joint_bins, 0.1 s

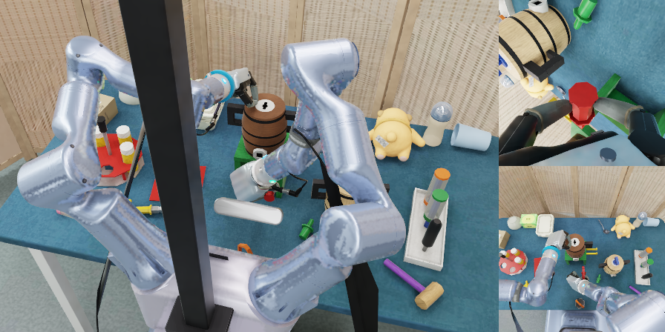R joints 129 -73 -27 -114 -36 27 -63, 331 -32 142, 60 -47 -65, -9 77 -64, 19, tips 3 78 130, 5 122 137, -7 87 84, -25 86 81, -44 91 80. L joints -78 -73 -47 -111 -26 82 51, 474 37 289, 10 -58 -81, 98 18 -1, 0, tips -1 84 130, 1 109 139, 11 83 87, 29 84 82, 48 90 80. Camera -438 -171 1050, 67 17 -72, 24 -97 0

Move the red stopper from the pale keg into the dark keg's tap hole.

131 128 128 130 131 126 130 0 128 128 128 128 128 128 128 128 128 128 128 128 128 128 128 128 126 129 128 130 129 127 0 128 128 128 128 128 128 128 128 128 128 128 128 128 128 128
